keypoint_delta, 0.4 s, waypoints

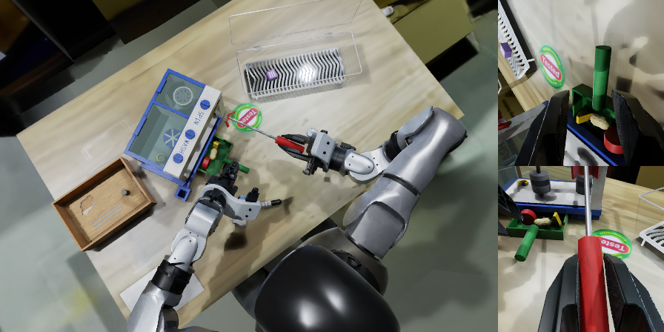R 77 757 173, -90 24 37, 37 -5 93, 17. L -32 782 112, 30 70 64, -31 71 -63, 31. Camera 835, 0 99 16, 100 0 0

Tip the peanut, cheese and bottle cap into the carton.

R500500500506499516494501485 L502518507498503498500497504
